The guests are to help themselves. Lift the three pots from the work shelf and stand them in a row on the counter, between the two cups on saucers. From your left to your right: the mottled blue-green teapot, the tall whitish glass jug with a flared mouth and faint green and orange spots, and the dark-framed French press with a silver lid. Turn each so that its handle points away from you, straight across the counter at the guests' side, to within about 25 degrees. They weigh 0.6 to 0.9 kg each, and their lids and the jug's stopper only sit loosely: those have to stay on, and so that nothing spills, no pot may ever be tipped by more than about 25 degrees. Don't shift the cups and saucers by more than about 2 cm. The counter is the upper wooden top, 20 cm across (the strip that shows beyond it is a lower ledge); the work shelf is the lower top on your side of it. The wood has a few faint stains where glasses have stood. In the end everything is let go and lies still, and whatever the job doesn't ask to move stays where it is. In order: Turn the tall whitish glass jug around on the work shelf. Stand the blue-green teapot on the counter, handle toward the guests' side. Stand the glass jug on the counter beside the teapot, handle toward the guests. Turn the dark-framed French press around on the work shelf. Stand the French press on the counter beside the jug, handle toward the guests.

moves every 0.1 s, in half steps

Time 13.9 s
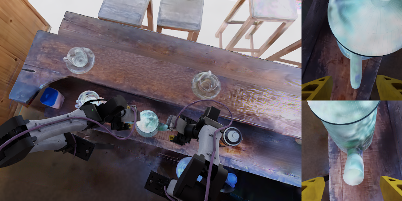C577 R524739274442580516533505594066 L477739285549587505510500400054

R483534521506506499500 L523528503
R485528520506504499500 L519526504502500498500
R487524520504504499500 L517522504
R490518515 L512518502500500500500
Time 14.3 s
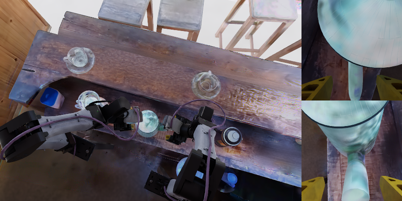C577 R520744274441580516533505594066 L479744285549587505510500400054

R491514511502504500500 L508514501
R495508511 L504510501
R500504512 L504506501
R504502512 L502504500
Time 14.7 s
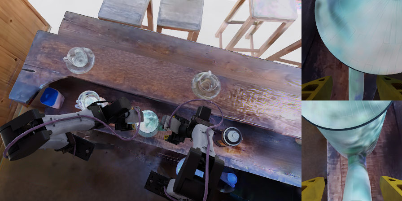C577 R519745274441580515533506594066 L479745285549587505510500400054

R503502510
R503500510
R503500510 L498504498
R501500508
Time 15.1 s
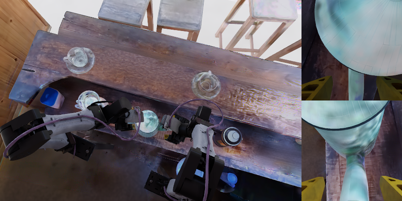C577 R520745275442580516534505594066 L480745285549587505510500400054

R501500506
hold
hold
hold
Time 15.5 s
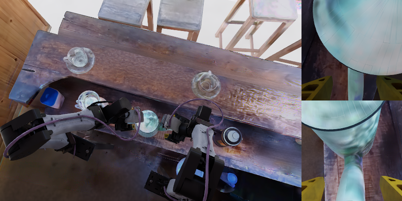C577 R520745276442579518534504594066 L479745285549587505510500400054

hold
R500500498500500500460 L500500500498500500460
R500500498500500500460 L500500500498500500460
R500500498500500500460 L500500500498500500465
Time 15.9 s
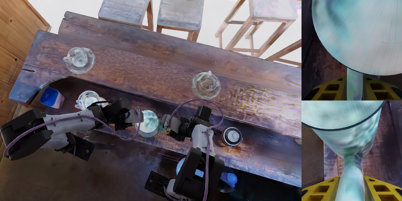C577 R520745276442579518534504594027 L479745285549587505510500400016

R500500498500500500473 L500498502500500500484
R500500498500500500474 L500500502500500500485
R500500498500500500474 L500500502500500500485
R500500498500500500474 L500498502
R493490495499500504490 L510486503499502496490
R489478491497500508490 L519474504501502492490
R487458492495502511490 L514454498499504494490
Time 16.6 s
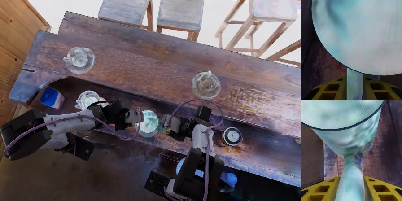C577 R520745276442579518534504594027 L479745285549587505510500400016

R486438490493504511490 L507436495497508496490
R479408497493510511490 L495410497498512498490
R475384509495514509490 L486390502500518498490
R463364527499518506490 L474370516503522494490
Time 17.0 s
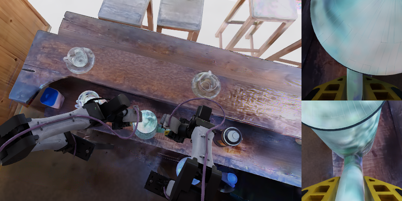C577 R518738274441579516536509593026 L478737283547588500506497400016

R455356538501522504490 L463358523503528492490
R444354548501522504490 L454356533503530492490
R439356557503524504490 L451356537503532490490
R435366569505520503490 L448364548503530490490
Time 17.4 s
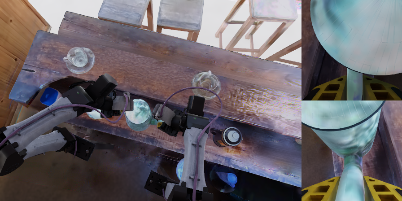C577 R510719280443579521542507591026 L470718292547588499500498400016

R434374578506518503490 L449372555502528488490
R436388592506514501490 L453386571502524486490
R440400605506510501490 L457402585502520486490
R439422617504504501490 L457420597502514486490
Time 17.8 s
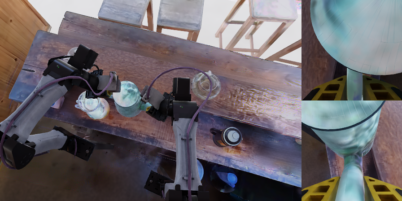C577 R498702295444579524546506588026 L459702309547588497495499400016

R440434621506502503490 L458430605504510485490
R442444625506500501490 L461440610504506485490
R444452625506498501490 L463448614506504485490
R450462618506496501490 L469458611506500485490
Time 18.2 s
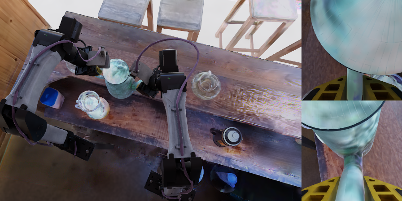C577 R489698316444579523545506589026 L450697330547588497497499400016

R452472609506494501490 L472466607508498485490
R458482595506494501490 L479476594508498485490
R461488586508492501490 L484484587508496485490
R468494573510492503490 L490492572510496485490
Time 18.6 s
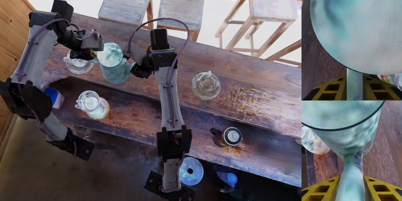C577 R483700333443579522543506590026 L444699345548588499500500400016

R470498565514492502490 L495498563512494484490
R479500549515494504490 L502500542510496485490
R481500541517496504490 L508502529508498485490
R486496530515496504490 L513498518508498485490
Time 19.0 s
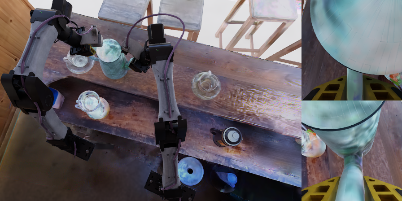C577 R481705339443579522541505591026 L442704351548588501501501400016

R487496524515496504490 L512500514508498485490
R487500522515496504490 L514502512506498487490
R487500520515498504490 L514502512508500487490
R489502512510498503490 L511502505504500487490
